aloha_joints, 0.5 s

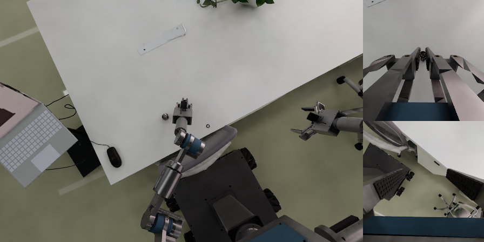R joints 144 -46 -94 -117 71 140 2, 347 -414 231, 25 3 -97, 57 -81 12, 93. L joints -133 -108 149 -51 -12 56 -28, 675 -45 76, 49 -32 -81, -54 -84 1, 12. Camera 440 86 1205, 13 -6 -99, -46 -89 -1
[-2.320, -1.881, 2.594, -0.892, -0.213, 0.986, -0.481, 0.13, 2.506, -0.811, -1.646, -2.047, 1.232, 2.447, 0.035, 1.00]

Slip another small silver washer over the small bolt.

[-2.306, -1.893, 2.594, -0.836, -0.202, 0.932, -0.476, 0.07, 2.506, -0.811, -1.646, -2.047, 1.232, 2.447, 0.035, 1.00]
